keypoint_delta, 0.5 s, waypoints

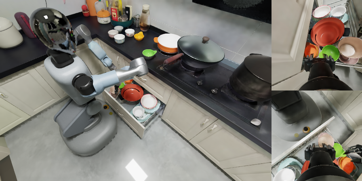R -215 1063 791, -25 96 11, -11 -14 98, 40. L -148 1086 1002, 49 87 -4, -62 32 -72, 54. Camera 1334, 1 79 61, 100 -1 0

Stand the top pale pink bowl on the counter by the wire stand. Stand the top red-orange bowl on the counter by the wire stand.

R500499502501501497500499506 L507496498501500496507495502
